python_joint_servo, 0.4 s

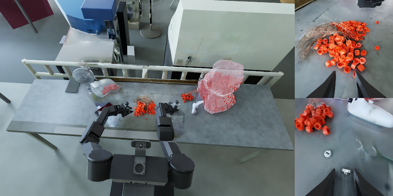R joints -51 -10 -3 -25 -29 -68 -7, 606 -269 12, 35 -75 -56, -91 -42 0, 30. L joints 38 -28 -36 59 36 -52 -22, 537 134 56, 36 -78 -51, -90 -43 2, 31. Camera -156 -38 1316, 55 3 -84, 7 -100 1
right.servo_j([-0.894, -0.173, -0.061, -0.429, -0.510, -1.184, -0.118])
right.gripper.move(0.030)
left.servo_j([0.668, -0.491, -0.631, 1.034, 0.622, -0.907, -0.376])
left.gripper.move(0.031)

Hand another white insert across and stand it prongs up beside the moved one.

right.servo_j([-0.902, -0.165, -0.073, -0.419, -0.517, -1.180, -0.131])
left.servo_j([0.664, -0.496, -0.629, 1.040, 0.625, -0.903, -0.381])
left.gripper.move(0.032)
